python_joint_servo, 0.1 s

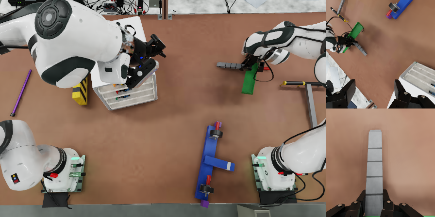R joints 15 20 -8 -132 33 153 -93, 539 -447 49, 8 22 -97, 95 -32 0, 30. L joints -63 -26 -1 -125 6 131 81, 263 48 507, 32 -43 -85, -45 72 -53, 70. Camera -98 20 1039, 36 0 -93, -1 -100 -1
right.servo_j([0.264, 0.345, -0.144, -2.297, 0.575, 2.670, -1.621])
right.gripper.move(0.030)
left.servo_j([-1.102, -0.454, -0.021, -2.179, 0.113, 2.278, 1.418])
left.gripper.move(0.070)

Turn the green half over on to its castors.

right.servo_j([0.268, 0.377, -0.150, -2.277, 0.567, 2.672, -1.625])
right.gripper.move(0.000)
